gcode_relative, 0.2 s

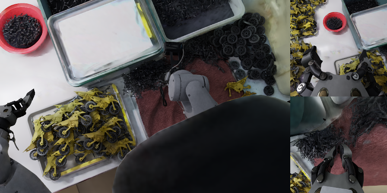R 365 -143 27, 40 -5 -91, -36 -93 -11, 11. L 457 348 211, 80 -22 -56, -27 -96 -1, 121. Camera 194 29 944, 14 -6 -99, -37 -93 0

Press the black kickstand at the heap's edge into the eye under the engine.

T1 G91 G1 X0.5 Y0.3 Z-1.3 A0.0 B0.0 C0.0 S11.0
